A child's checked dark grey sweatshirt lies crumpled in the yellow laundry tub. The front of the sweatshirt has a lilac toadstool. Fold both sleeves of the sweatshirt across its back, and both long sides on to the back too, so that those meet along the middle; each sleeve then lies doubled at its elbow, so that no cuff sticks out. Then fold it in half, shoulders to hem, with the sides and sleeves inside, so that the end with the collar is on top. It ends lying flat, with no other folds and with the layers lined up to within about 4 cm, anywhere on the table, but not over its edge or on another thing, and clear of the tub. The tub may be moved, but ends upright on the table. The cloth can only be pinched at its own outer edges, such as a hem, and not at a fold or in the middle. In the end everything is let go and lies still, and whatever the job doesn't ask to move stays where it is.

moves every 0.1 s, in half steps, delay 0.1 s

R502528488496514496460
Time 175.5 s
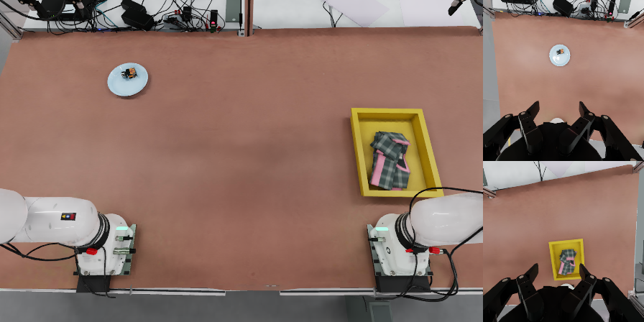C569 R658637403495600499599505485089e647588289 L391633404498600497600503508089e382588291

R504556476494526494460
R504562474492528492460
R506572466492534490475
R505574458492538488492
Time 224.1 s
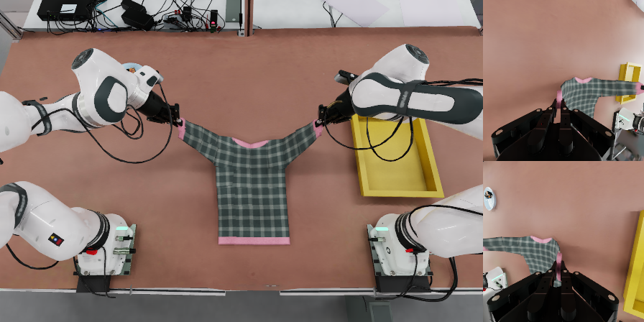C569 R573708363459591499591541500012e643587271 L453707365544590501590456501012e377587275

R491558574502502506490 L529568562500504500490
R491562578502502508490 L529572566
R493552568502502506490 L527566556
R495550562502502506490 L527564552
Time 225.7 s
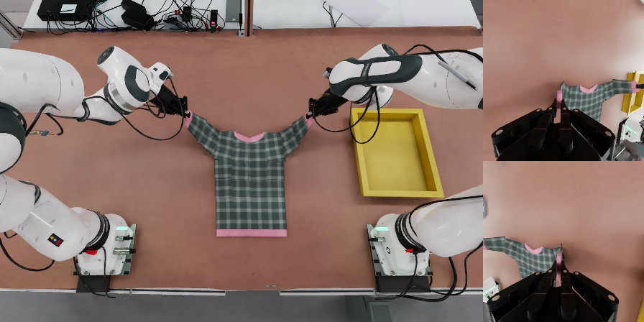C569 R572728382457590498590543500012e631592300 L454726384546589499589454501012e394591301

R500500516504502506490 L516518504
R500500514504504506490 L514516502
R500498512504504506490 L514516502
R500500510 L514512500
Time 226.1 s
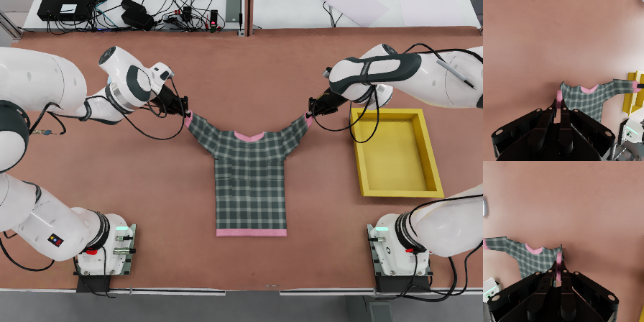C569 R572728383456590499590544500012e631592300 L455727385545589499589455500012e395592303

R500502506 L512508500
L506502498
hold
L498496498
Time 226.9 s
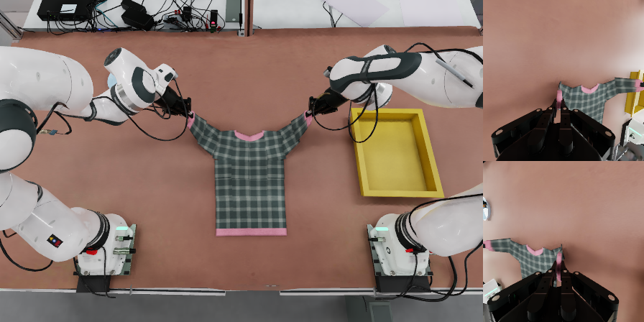C569 R572729384454589500589546499012e631592301 L457729385545590499590455499012e396592304

L498496498
L498496498
L498496498
L498496496
L500496496
L500496496
L500496496
L500496496
L500496496
L500496496
L498498496
L498500496
L498500494
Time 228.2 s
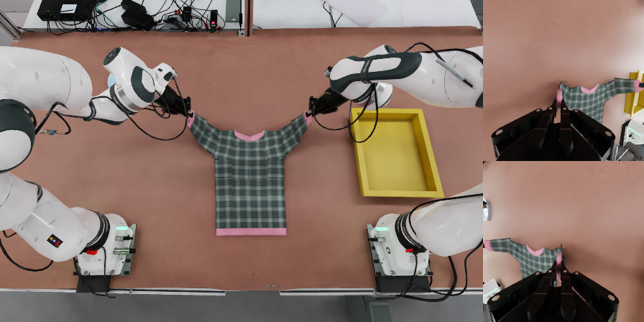C569 R572729384454589500589546499012e631592301 L457729385545589499589455499012e396592304

L498502496
hold
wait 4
R502502484 L516488478500498510490
R502504468 L531476456500498522490
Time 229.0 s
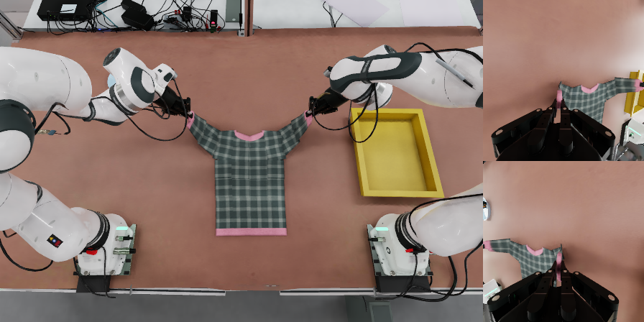C569 R572729384454589500589546499012e631592301 L456729385545590499590455499012e396592303

R504504464 L535472450500498524490
R505502454 L547464441504498528490
R505496448 L547464437506498532490
R505492452 L537472447506498530490
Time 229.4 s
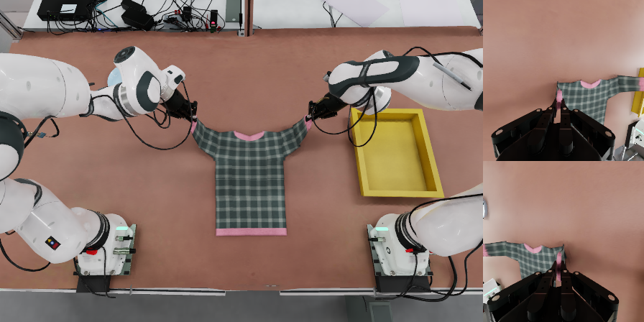C569 R572731380455589499589545498012e631592300 L461725377533594497594466499012e395590298

R507488448 L543470445504498530490
R507488446 L547470439502498532490
R507488452 L539474449502498528490
R507490446504496500490 L560472463502498526490
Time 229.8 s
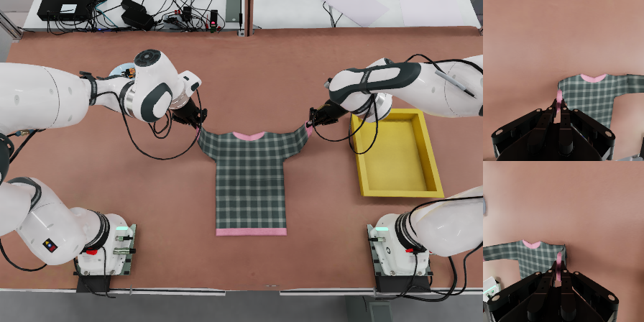C569 R572732373455589499589545497012e631591297 L467721368518598499598482499012e393589293

R505490442504496500490 L576474477502500528490
R505488452 L568480491502498522490
R504486466506498500490 L584494503502498520490
R504484480 L594514513502500518490
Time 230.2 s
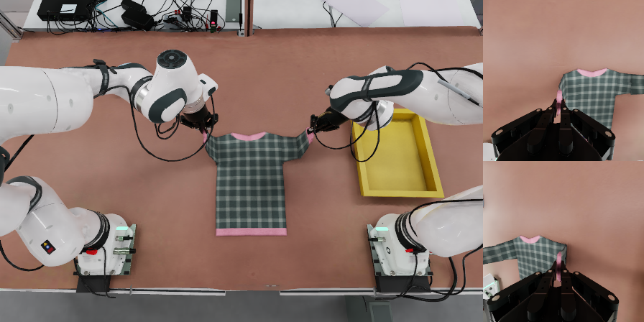C569 R573733367455589498589545498012e632590294 L474715361507600499600493499012e395589292

R502484488 L586526519502500516490
R502486492 L596544521502500512490
R502486492 L602556521502498508490
R500486492 L588554519502498508490
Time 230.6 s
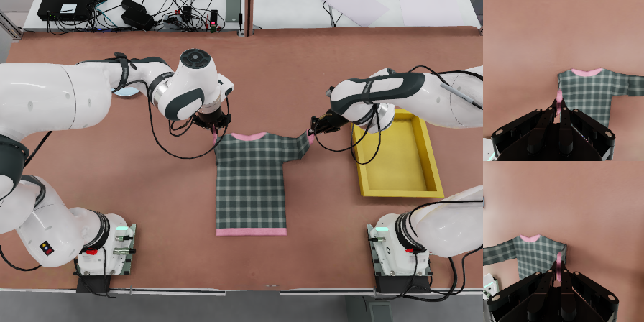C569 R573733366455589499589545498012e632590292 L484715361502600499600498499012e401591295

R500490494 L586566519502500512490
R502492496 L586576517502500516490
L572568515502500514490
L572570515502500526490
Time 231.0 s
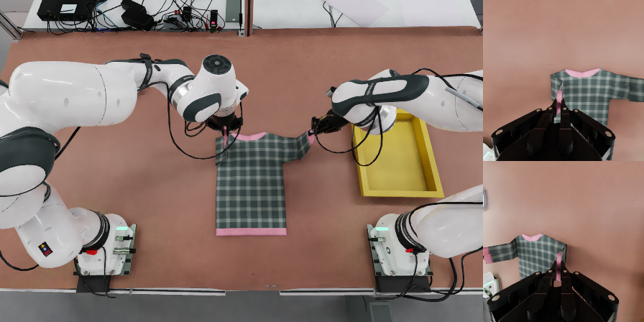C569 R573731365455589501589545500012e633589290 L492722362499600499600501499012e410596301

R502504504 L568570515503500538490
R500504504 L570568517505498548490
R498504502 L578568519505498554490
R498504502 L580570521507500556490
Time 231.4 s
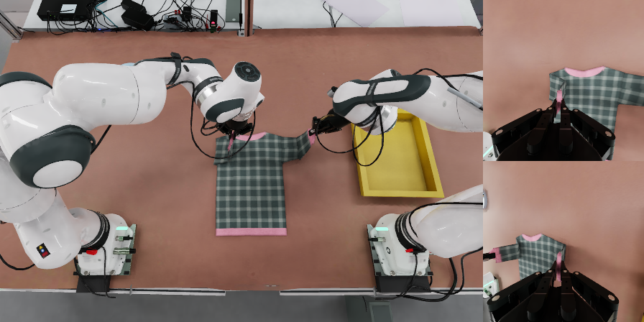C569 R573731365455589501589545500012e634589290 L498727360482598497598518499012e421604306

R498504502 L578570525507500556490
R498504502 L576568529509500556490
R498504502 L574566529509500556490
R498504502 L562558529509500540520
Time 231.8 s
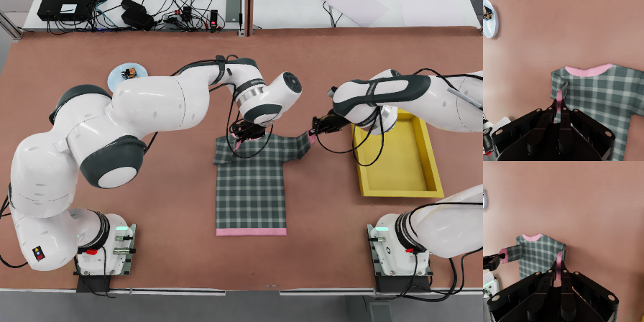C569 R573731365455589501589545500012e634589290 L504732360456590497590544497012e438620310

R498504502 L550552527510500524520
R498504502 L534544526510500512520
R498504502 L520530524510500506509
R498504502 L510520522510500504500
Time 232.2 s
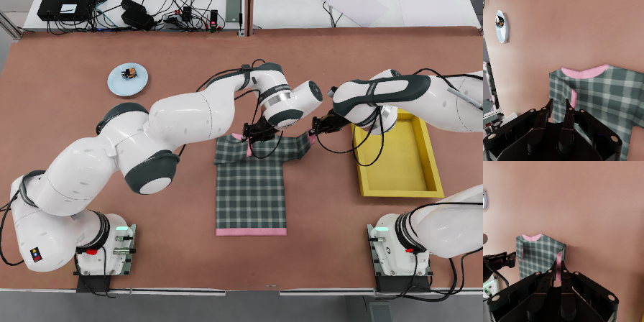C569 R573731365455589501589545500012e634589290 L510736361445584497584555497032e449638312

R498504502 L508518518510500504500
R498504502 L508520512508500504500
R498502502 L508520506
R498502504 L508516502
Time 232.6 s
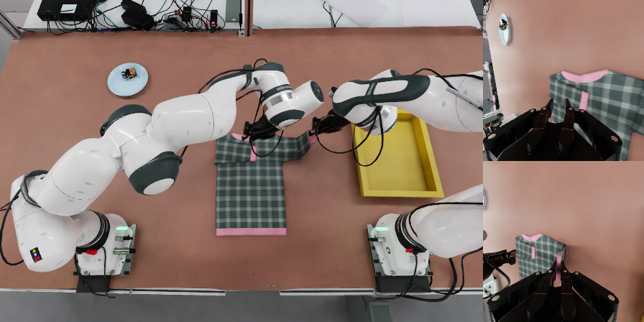C569 R573731365455589501589545500012e633589290 L511737363444583499583556499031e450640312

R498500502 L506508502
hold
L504464502500500484513
L508434502498500470513
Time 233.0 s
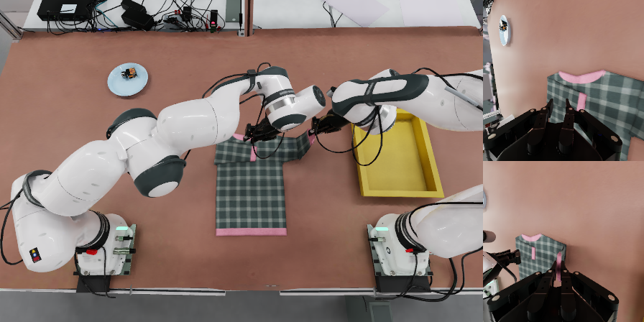C569 R573731365455589501589545500012e633589291 L512739363444583501583556500032e451642312

L504430498498500468512
R478480496500500486490 L464432494494498468500
R456462495500500472490 L428448491492498470500
R452460493500500470490 L424472481490500476500
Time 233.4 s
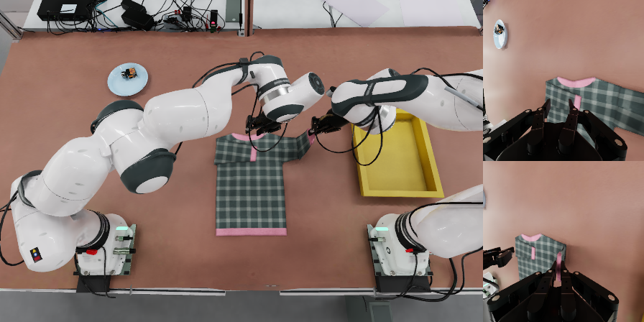C569 R572731365457590500590543500012e633589291 L515731368455589505589545502044e446633311

R444452489502502470490 L404488479488500478500
R450450487502502468490 L396498477488502480500
R458446487502502466490 L390506479488502480500
R472454490502502474490 L412504475490502484500
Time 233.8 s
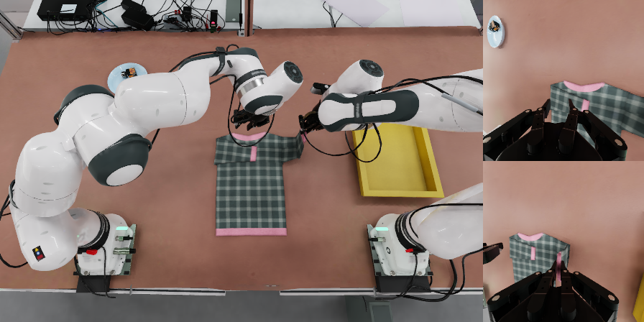C569 R564726365472596499596528501012e632589290 L504729372462592504592538502044e437619311

R468454492502502476490 L410500475490502482500
R466458492502502472490 L410498479492504480500
R458456495504504468490 L400500483492504480500
R462466497504504476490 L416498479492504482500
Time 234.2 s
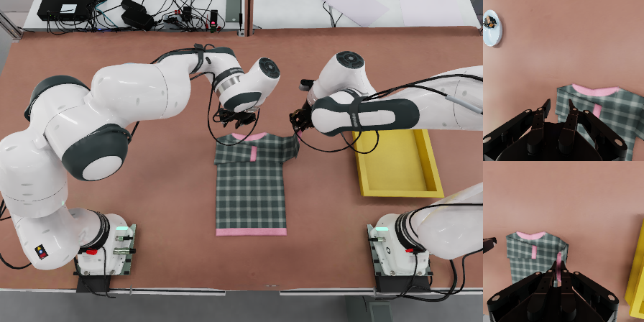C569 R558721363484599498599516501012e631589289 L493730375467594503594533502044e429611311

R452480501504504480490 L412496479492502482500
R446492505504502480490 L410496479492502480500
R438498507504502478490 L402498481494504480500
R446500507502502482490 L420498477494504482500
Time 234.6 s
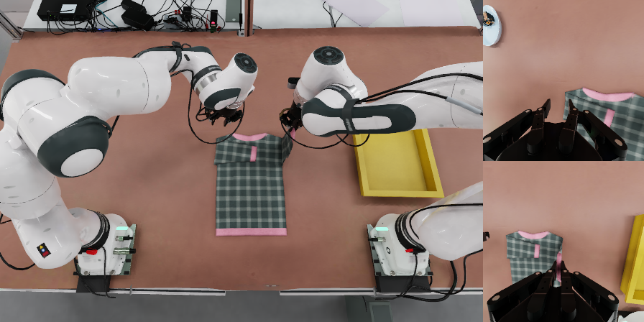C569 R551716362493600499600507501012e628590290 L482731378472596502596528502044e422605311

R442510509502504488490 L416496477494502482500
R442518511504504492490 L416496479494502480500
R436522511504504492490 L406498483496504478500
R452518509504502492490 L424496479496504480500
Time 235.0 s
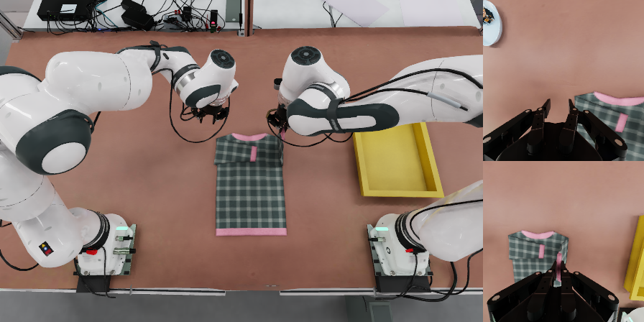C569 R542718362497600498600503501012e623593296 L471732381476597502597524501044e415601310

R450524509504502492490 L420496477496502480500
R452532509506502490490 L418494477496502480500
R448540509506504490490 L410496481496502480500
R458532507506504490490 L426496477498502482500
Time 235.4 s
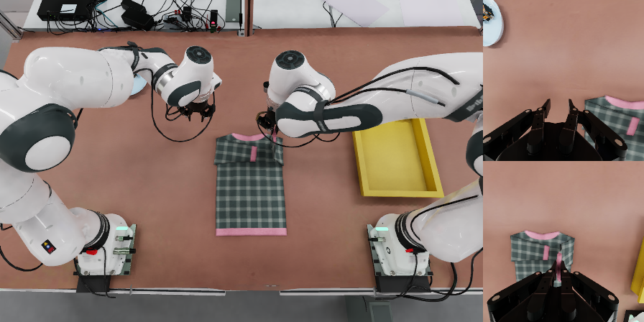C569 R535722362499600498600501501012e618596301 L459733384482598501598518501044e409598309

R462532507506504484490 L424496479498502482500
R466530508506502476490 L422496479498504480500
R464532510506502472490 L414496483498504478500
R468524512506502478490 L430494479498502480500
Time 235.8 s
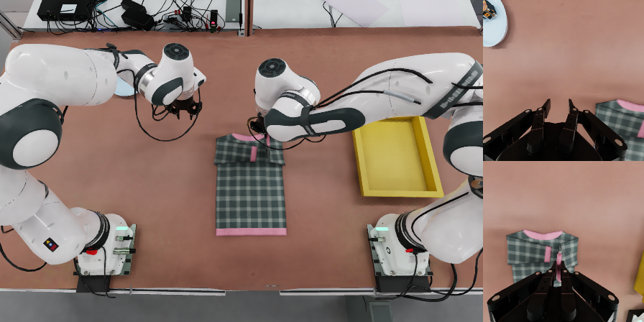C569 R530728361506600497600494501012e612601306 L448734387487599500599513501044e404596308

R468524516508504474490 L426494479500502480500
R472524520508504470490 L424494481500502480500
R470524520510504464490 L416494483500502480500
R470516520510502474490 L432494479500502482500
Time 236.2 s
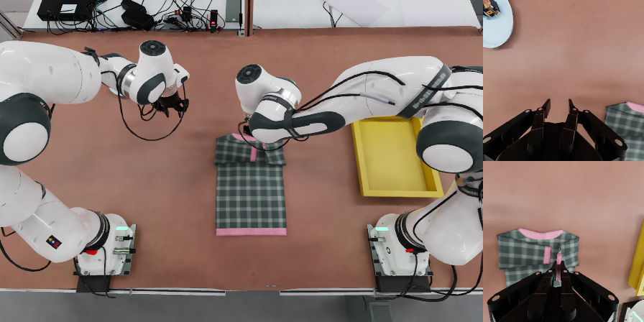C569 R527732361519598496598481502012e604608310 L437735390493600499600507501044e399595308

R462520521510502468490 L458490473502502486500
R460520523509502460490 L486490466502502490500
R456520523511504450490 L501488462502502490500
R444524525511504446490 L505490462502504492500
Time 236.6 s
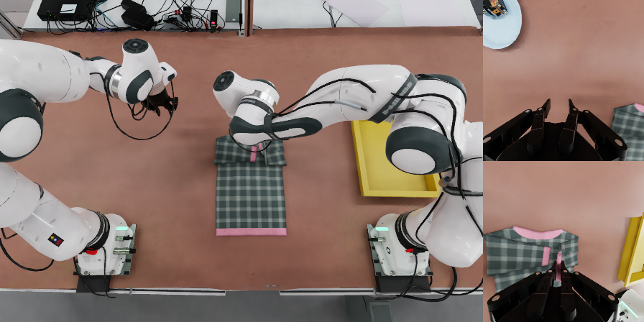C569 R524735360535594496594465503012e594618312 L429735392496600499600504501044e396594308

R450522527513504462520 L506490464502504492500
R460518531514504476520 L503492462500502492500
R478508532514504488520 L500494466
R492492534512504494508 L494498474
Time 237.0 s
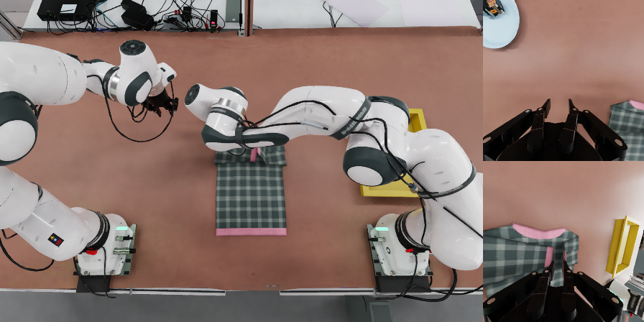C569 R518740359552585496585448504027e581636313 L431734390499600500600501500044e395593306

R498482532512504498500 L494502484
R500478526512504498500 L496506494
R500484518510504500500 L498506502
R502494508506502500500 L500506506
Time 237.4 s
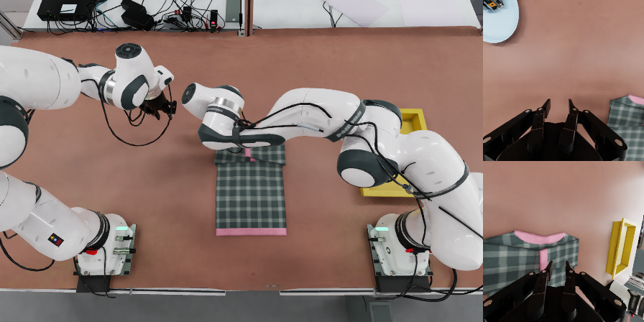C569 R517739363553585499585447502031e579640313 L430733386500600500600500500044e393592303

R502500500 L500504508
R502502496 L500504508
R502502494 L500504508
R480486486498500514513 L500504508
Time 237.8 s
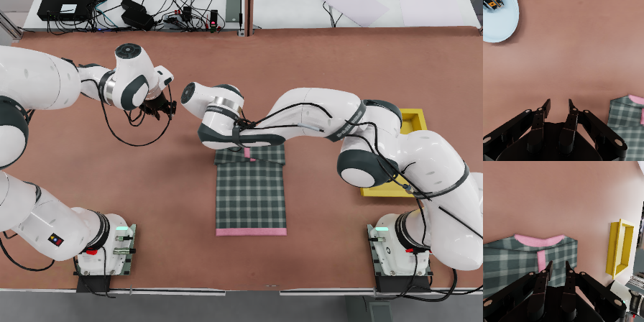C569 R517738364553585501585447500031e580639313 L430734386500600500600500500044e393592303

R460470483498500528513 L502504508
R438468471499500540511 L502504508
R429468455499500544500 L502504506
R431488439497502542500 L502506506
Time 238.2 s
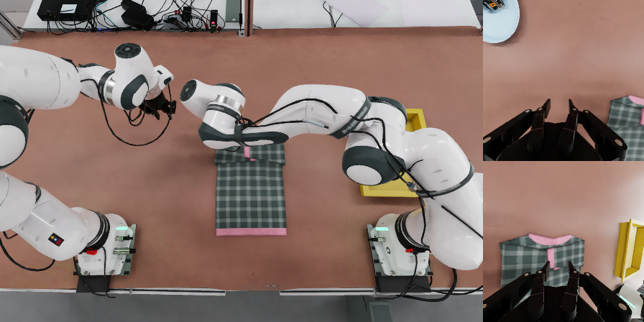C569 R509736363543590502591457500044e581636313 L430733387501600500600499500044e393592303

R435508429495502538500 L502506504
R445522431494504532500 L500504502
R445530433492504530500
R445530439492504530500
